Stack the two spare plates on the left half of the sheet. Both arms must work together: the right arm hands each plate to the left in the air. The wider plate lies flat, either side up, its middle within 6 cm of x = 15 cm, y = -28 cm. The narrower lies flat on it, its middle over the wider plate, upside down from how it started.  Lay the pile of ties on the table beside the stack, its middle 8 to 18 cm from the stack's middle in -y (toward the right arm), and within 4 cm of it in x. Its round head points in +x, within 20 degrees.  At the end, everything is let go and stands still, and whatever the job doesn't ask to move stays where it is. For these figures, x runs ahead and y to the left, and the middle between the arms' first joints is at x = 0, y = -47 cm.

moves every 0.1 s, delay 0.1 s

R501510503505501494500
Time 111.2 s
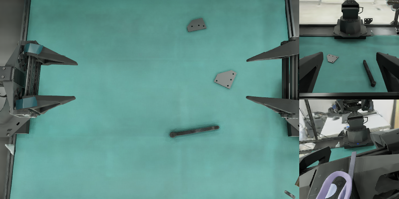C579 R544621283400496502502482598065 L460627284600503498498498400066

R502519506510502488500
R504525509513503483500
R504525510513502483500
R503522510513502483500
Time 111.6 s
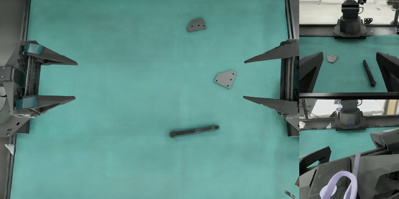C579 R545630285401512504500470595065 L460627284600503498498498400066

R502520509513501484500
R502520509512500483500
R502521510512499483500
R502521510510499482500
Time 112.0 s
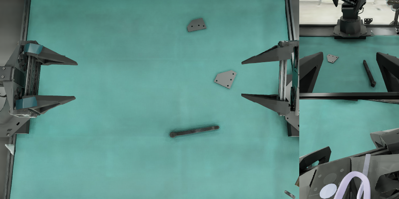C579 R547639288406533508491454589065 L460627284600503498498498400066

R502521510509499482500
R502521509509498482500
R502521509509496482500
R502522509509496482500
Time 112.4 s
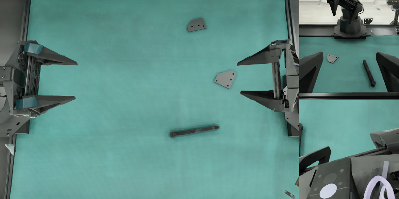C579 R549650291418556511474446580065 L460627284600503498498498400066

R502522510508496482500
R502522509507495482500
R502522510506495482500
R501522510505495482500
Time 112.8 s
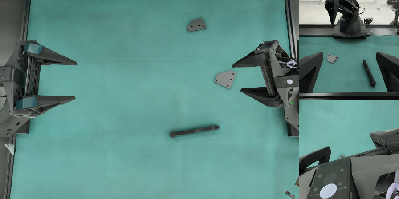C579 R551660294433573512455447572065 L460627284600503498498498400066

R501522509505494481500
R501521509504493481500
R502522510504492482500
R503523510503492482500
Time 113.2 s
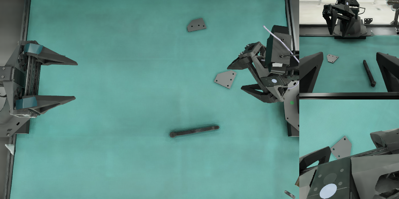C579 R553670297452587511436457563065 L460627284600503498498498400066

R502522510502492482500
R501522510501491482500
R501522510500491482500
R501521509498492483500
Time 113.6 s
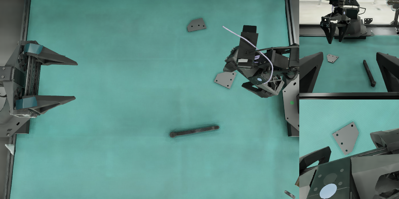C579 R555680300474596508420474553065 L460627284600503498498498400066

R501517508498493486500
R500513507498495489500
R498506504499497494500
R497504504499497496500
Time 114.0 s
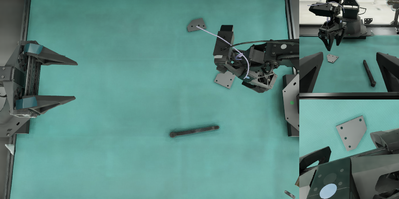C579 R556686302488599504413488547065 L460627284600503498498498400066

R498504504499497496500
R499505505498498495500
R499504504498498496500
R499504504499498496500
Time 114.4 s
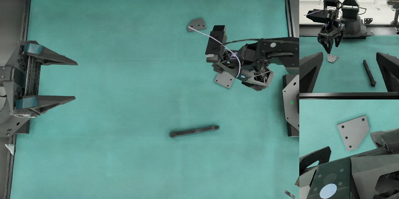C579 R556690303496600501410496543065 L460627284600503498498498400066

R498503503499498496500
R498502503499498497500
R497499503
R498497502
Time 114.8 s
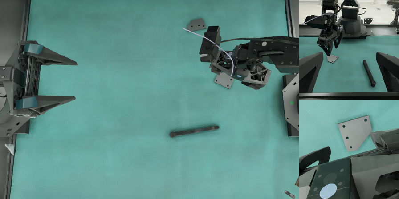C579 R557692303501600500409501541065 L460627284600503498498498400066

R497496502
R497496502
R497496501
R496495502
R499496501
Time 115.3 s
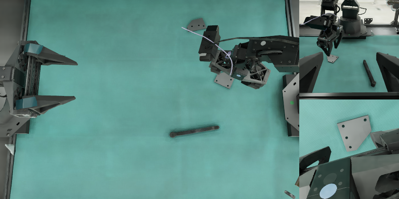C579 R557692303501600500409501541065 L460627284600503498498498400066

R499497501
R499497500
R498498500
hold
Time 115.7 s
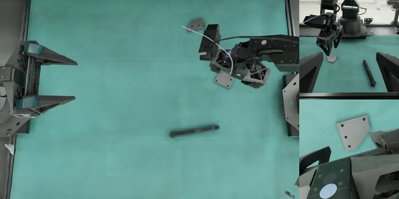C579 R556691304501600500409500541065 L460627284600503498498498400066

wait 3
R499506500
R497510500500501500500
R497514500
R499514500500502499500
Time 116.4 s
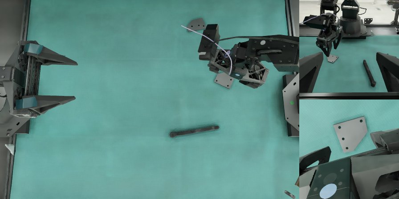C579 R555692304499600500409499541065 L460627284600503498498498400066

R499513500
R499512500
R500511499
R500512500499502498500
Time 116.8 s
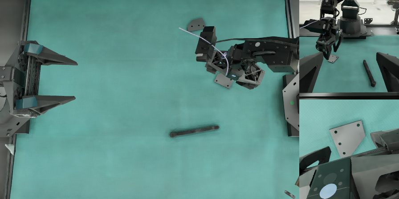C579 R554695304499600501409499542065 L460627284600503498498498400066

R502510499
R501506499
R500504500
R501503500
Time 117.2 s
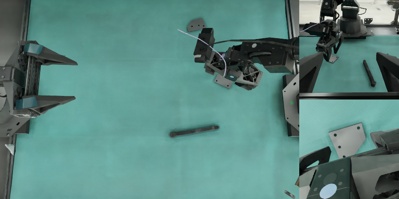C579 R554697304500600500410500543065 L460627284600503498498498400066

R501503500
R501503500
hold
hold
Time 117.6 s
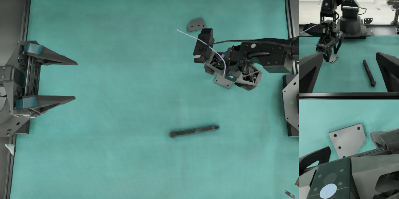C579 R554698304500600500410500543065 L460627284600503498498498400066

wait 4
R501502500
R502505500
R503508500
R504507499
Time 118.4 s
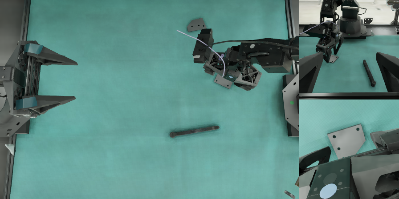C579 R553699304500600500410500544065 L460627284600503498498498400066

R505505498
R505503498
R505502499
R506502499
R505502498
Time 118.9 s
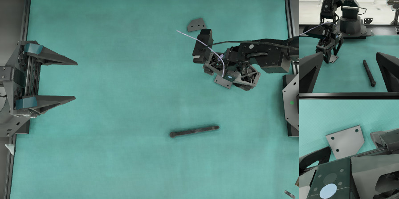C579 R553700304499600500410499544065 L460627284600503498498498400066

R504502498
R503501499
R503501499
R503501499
R502501499
hold
R502501500
R502501500
R502501500
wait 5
R501501500500500500460
R502501499500501500460
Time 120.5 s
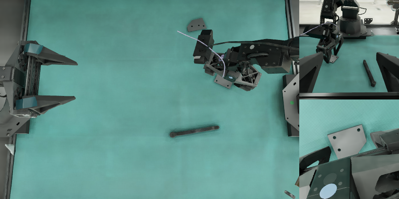C579 R554700304500600500410500544053 L460627284600503498498498400066

R500501500500501500460
R500501500500500500460
R500501500500500500460
hold
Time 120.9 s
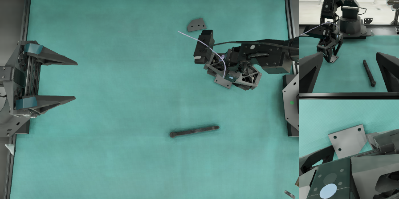C579 R554700304500600500410500544053 L460627284600503498498498400066

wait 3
R500486500502504503490 L505504500
R499471499503507507490 L510508500
R496472500503505507490 L508506500
R492474500503506511490 L509508500
R491476498504509514490 L511509500
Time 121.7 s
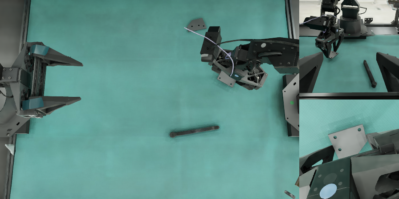C579 R555694304495600502414495551053 L462629284600503498498498400066

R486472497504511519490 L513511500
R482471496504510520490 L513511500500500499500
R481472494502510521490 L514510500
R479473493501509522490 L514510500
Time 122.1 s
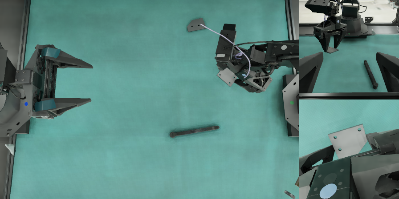C579 R552685303474596509427475563053 L468633284600503498498498400066

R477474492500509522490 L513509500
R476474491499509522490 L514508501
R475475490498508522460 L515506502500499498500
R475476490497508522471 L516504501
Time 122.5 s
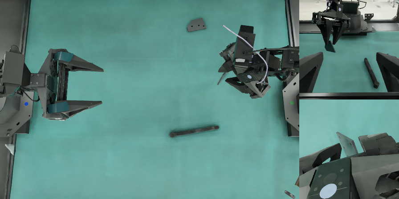C579 R547679301456589512441461571021 L472638284600504498498498400066

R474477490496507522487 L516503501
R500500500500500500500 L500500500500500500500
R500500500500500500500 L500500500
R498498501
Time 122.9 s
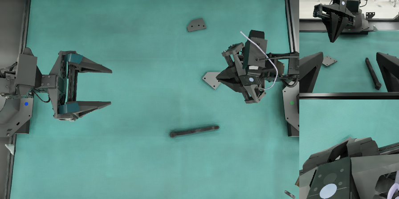C579 R543676299445583513451456575000 L475640284600504498498498400066

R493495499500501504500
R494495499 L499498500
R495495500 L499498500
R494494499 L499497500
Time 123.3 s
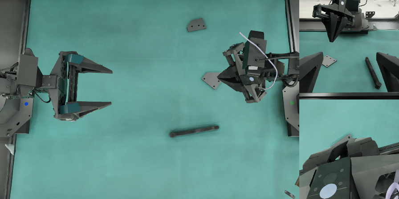C579 R544676299445583514453456576000 L476641284600505498498498400066

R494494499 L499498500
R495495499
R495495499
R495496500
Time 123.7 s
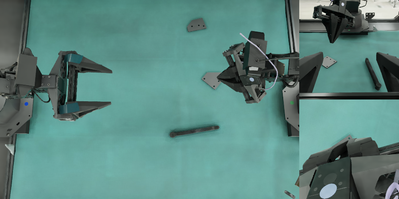C579 R543676299445582514453455576000 L476640284600504498498498400066

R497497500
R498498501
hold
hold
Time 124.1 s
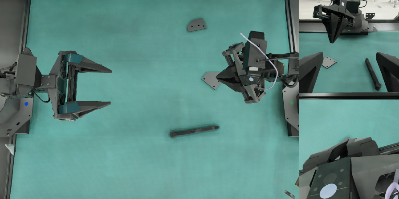C579 R542675299444581514453455576000 L475640284600504498498498400066

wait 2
R502509503500498492540
R503518505500496485540
R504524508500496480540
R504526508499496479535
R505526508499495479522
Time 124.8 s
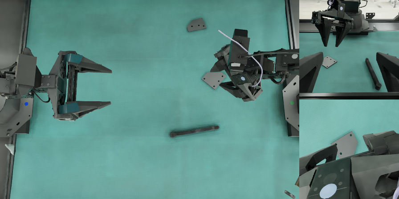C579 R543682300460591511441465573056 L475640284600504498498498400066

R505527508498494479509
R505525508497495481500
R505521507497496483500
R505517506497497486500
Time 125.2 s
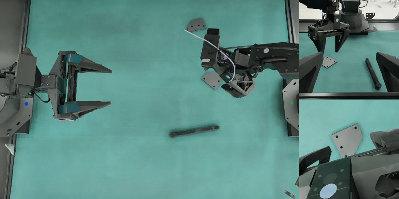C579 R543689302479597507430480569064 L475640284600504498498498400066

R504510503498498491500
R504509503498498492500
R504509502498498493500
R504509503498498493500
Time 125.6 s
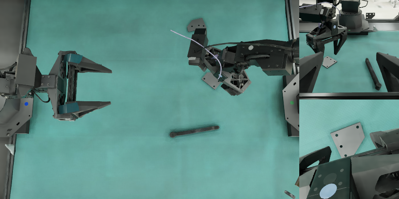C579 R544693303490599504426490567064 L475640284600504498498498400066

R504509503498498493500
R504509503498498492500
R505508503498498493500
R504505502498499495500
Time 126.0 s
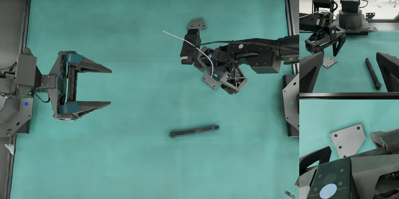C579 R544697304498600501424498565064 L475640284600504498498498400066

R504502501
R503500501
R504501500
R504501500
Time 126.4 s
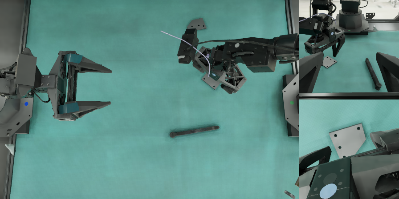C579 R544697304500600500424500565064 L475640284600504498498498400066

R503500501
R503500501
hold
hold
hold
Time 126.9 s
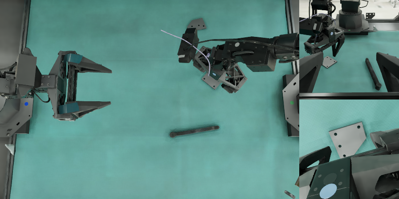C579 R545697304500600500424500565064 L475640284600504498498498400066

R501503499
R502505499501501500500
R501505499
R503504499
R503504498
R504503498
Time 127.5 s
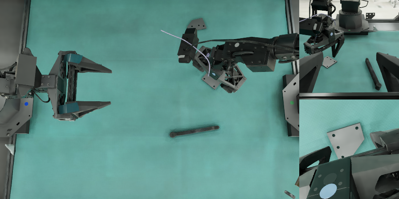C579 R544698305499600501424499565064 L475640284600504498498498400066

R503503497
R503502497
R503502499
R502502498
hold
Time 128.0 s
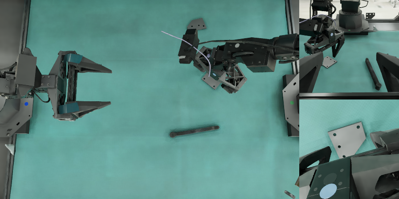C579 R545698305500600501424500565064 L475640284600504498498498400066

hold
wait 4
R500502500
R501505500
R502507499499501500500
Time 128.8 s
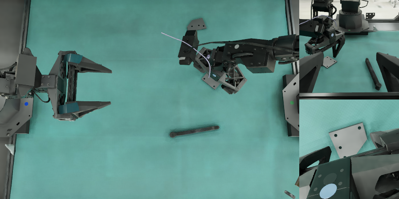C579 R545699304500600501424500565064 L475640284600504498498498400066

R501505500
R500502500
hold
hold
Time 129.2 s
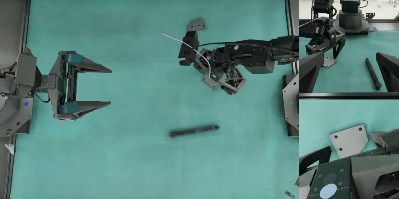C579 R545700304500600500424500565064 L475640284600504498498498400066

R500501500500501500460
R500501500500500500460
R501501500500500500460
R500501501500500500460
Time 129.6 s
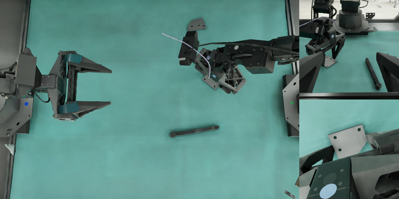C579 R545700304500600500425500566053 L475640284600504498498498400066

R500501501500500500460
hold
hold
R501501501
hold
hold
R501502501
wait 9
R501502501
R500487501501503503490 L504502500
R500471500502505507490 L507504501
R496464500503508513490 L510504501
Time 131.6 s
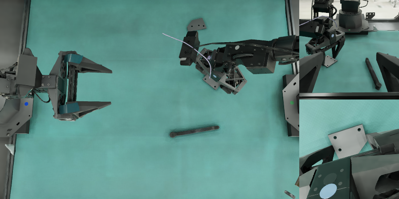C579 R546697304498600501427498568053 L476642284600505498498498400066

R494466499504510517490 L511502501
R491471497504511520490 L512502501
R489472496503510521490 L512501501
R487473494502509521490 L512501501500499498500
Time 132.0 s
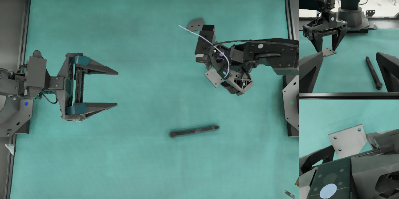C579 R544687303477597507439480576053 L480644284600505498498498400066

R486474494501509521490 L512501501
R484475492500508521490 L513499500
R483475492500508521490 L513500501
R483476492499508522490 L513499501
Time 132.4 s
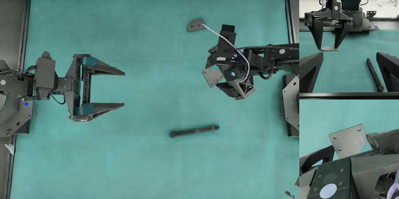C579 R540680301458590511452468582053 L483645284600504499499498400066

R481476491498506522490 L512499500501500498500
R480477491496506522490 L512499500
R480478490495506522490 L513498500
R480477490494506523490 L513497500
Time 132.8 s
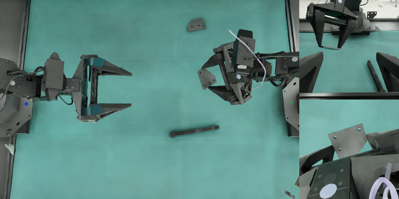C579 R533673298436576513471461587053 L487646284600504499499498400066

R480477489494504523490 L513498500500500498500
R480477490493504522490 L513497500
R480478490492504522490 L512497500501500498500
R480479490490504521490 L513496501
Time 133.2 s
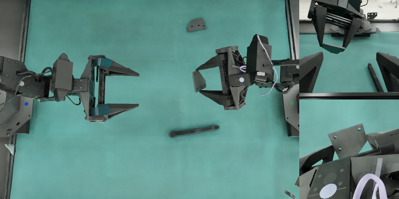C579 R527666294419558511487463592053 L491646284600503499499499400066

R481480489490502521490 L512497500
R481481489490501520490 L513495500500500497500
R482481489490501520490 L513496500
R483482490490501520490 L513495500
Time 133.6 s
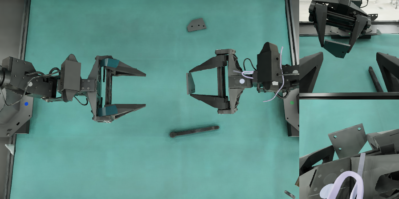C579 R521660291408538508497473596053 L495647284600502499499499400066

R482481490489500520490 L512496500
R484482490489500518490 L511496501
R485484492490499516490 L510496501
R488486492492499513490 L509495500
